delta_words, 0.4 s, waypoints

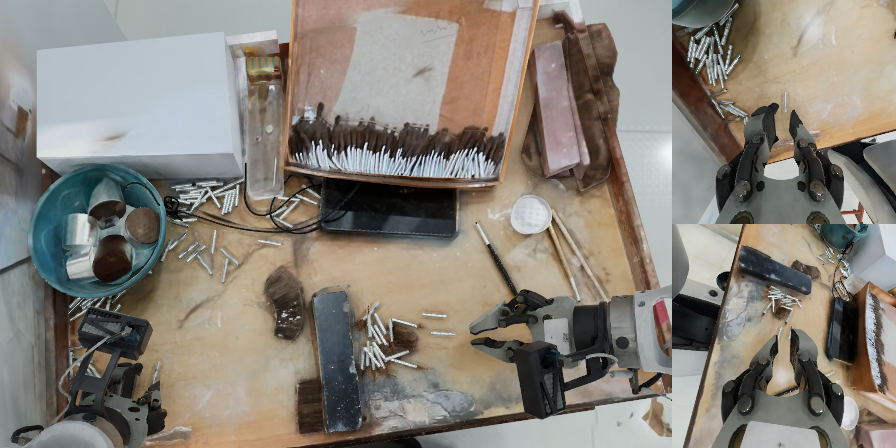R 165 772 60, -86 51 2, -18 -34 92, 16. L -229 805 -3, 6 92 38, 98 2 -22, 14. Camera 837, 0 97 24, 100 0 0

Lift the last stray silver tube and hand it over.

R up 2 tipaway 0 open 1 L right 3 down 18 away 9 tipnear 3 tipright 1 close 1
